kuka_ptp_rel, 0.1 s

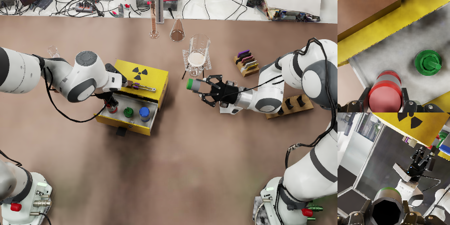R joints 13 20 1 -148 115 86 -21, 393 -159 231, 15 97 17, -84 21 -49, 47. L joints -38 5 -3 -145 2 154 2, 367 220 109, 5 -5 -100, -69 -72 0, 46. Camera -198 -30 1184, 44 -1 -90, 2 -100 2

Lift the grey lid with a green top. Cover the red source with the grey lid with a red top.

R: GRIP(6.6)
L: GRIP(5.9)
